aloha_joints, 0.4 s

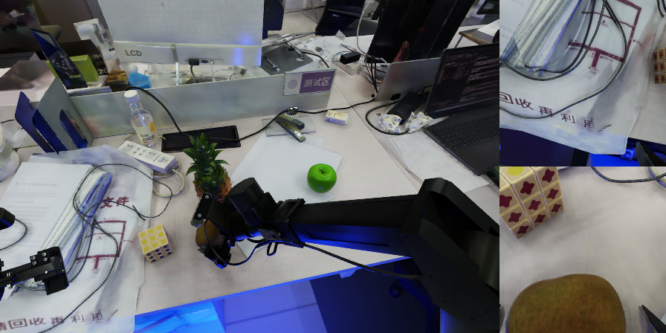R joints 38 116 69 4 -20 -18, 364 69 32, 30 69 -66, 91 -41 -1, 87. L joints 11 64 66 -64 0 0, 256 345 185, 41 8 -91, 18 -98 0, 87. Camera 75 25 603, 64 -12 -76, -19 -98 0
[0.185, 1.123, 1.150, -1.120, -0.003, -0.005, 0.99, 0.672, 2.031, 1.210, 0.074, -0.344, -0.319, 0.99]

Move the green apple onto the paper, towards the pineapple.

[0.185, 1.123, 1.150, -1.120, -0.003, -0.005, 1.00, 0.657, 1.956, 1.185, 0.018, -0.348, -0.325, 1.00]
